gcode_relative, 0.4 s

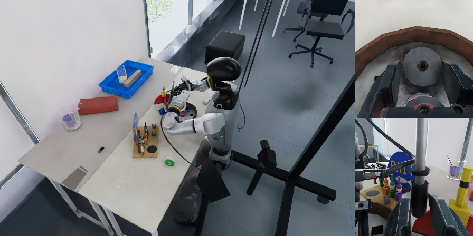R 302 -120 159, 49 87 9, 87 -49 4, 17. L 213 -116 82, -8 -67 -73, -99 10 2, 40. Camera -102 813 966, 26 -66 -70, -93 -38 1

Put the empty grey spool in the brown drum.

T1 G91 G1 X0.0 Y0.0 Z0.0 A0.0 B0.0 C0.0 S0.0
T2 G91 G1 X-0.3 Y-0.8 Z-0.1 A0.2 B0.2 C-0.1 S51.7
